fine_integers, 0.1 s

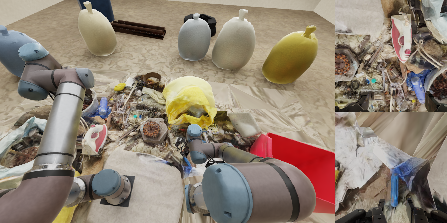R 256 -126 111, -4 -2 -100, -60 80 1, 37. L 375 505 497, 25 -2 -97, 7 100 0, 88. Camera -117 4 1051, 62 4 -78, 9 -100 2
25564,-12566,11149,9811,-29320,144,3725,37476,50532,49715,944,28846,-112,8760

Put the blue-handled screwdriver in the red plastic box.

25283,-12667,7721,9715,-29350,142,3693,37485,50548,49705,946,28843,-119,8760
